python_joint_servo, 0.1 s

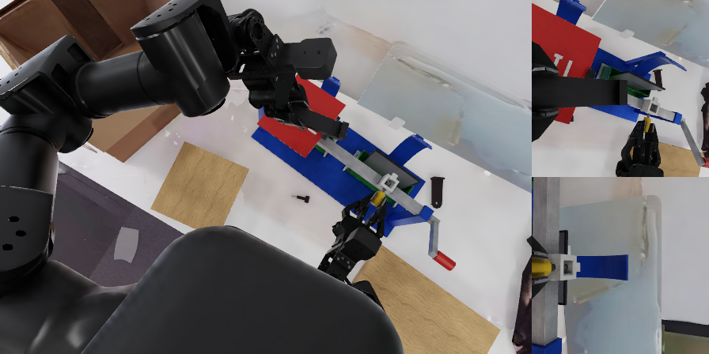R joints 17 -34 47 -115 -22 -4 -61, 358 -147 224, 95 -15 -26, -16 -99 0, 17. L joints -40 43 -43 -129 8 78 -67, 403 85 361, 6 -54 -84, -98 -18 4, 32. Camera 159 20 966, 17 9 -98, 47 -88 0
right.servo_j([0.298, -0.591, 0.827, -2.007, -0.378, -0.074, -1.060])
right.gripper.move(0.017)
left.servo_j([-0.692, 0.746, -0.750, -2.256, 0.146, 1.366, -1.161])
left.gripper.move(0.032)

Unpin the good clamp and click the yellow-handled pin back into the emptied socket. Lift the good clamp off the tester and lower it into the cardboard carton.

right.servo_j([0.288, -0.588, 0.822, -2.002, -0.386, -0.069, -1.056])
right.gripper.move(0.000)
left.servo_j([-0.671, 0.797, -0.706, -2.286, 0.152, 1.382, -1.164])
left.gripper.move(0.021)
